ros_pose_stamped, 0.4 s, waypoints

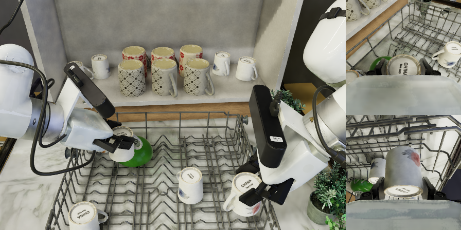R -251 -132 149, 11 56 -82, -98 18 -1, 58. L -74 114 143, 41 -71 -58, -87 -50 -1, 58. Camera -619 48 601, 80 -8 -59, -9 -100 1
right_pose: {position: {x: -0.2513, y: -0.1315, z: 0.1486}, orientation: {x: -0.614, y: 0.731, z: 0.186, w: 0.232}}
right_gripper: {position: 0.0580}
left_pose: {position: {x: -0.0743, y: 0.1141, z: 0.1431}, orientation: {x: 0.767, y: -0.448, z: 0.399, w: 0.227}}
left_gripper: {position: 0.0583}

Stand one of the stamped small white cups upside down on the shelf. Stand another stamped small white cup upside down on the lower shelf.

right_pose: {position: {x: -0.2147, y: -0.1361, z: 0.2089}, orientation: {x: -0.559, y: 0.768, z: 0.181, w: 0.254}}
right_gripper: {position: 0.0399}
left_pose: {position: {x: -0.0067, y: 0.1317, z: 0.1890}, orientation: {x: 0.769, y: -0.445, z: 0.398, w: 0.230}}
left_gripper: {position: 0.0404}
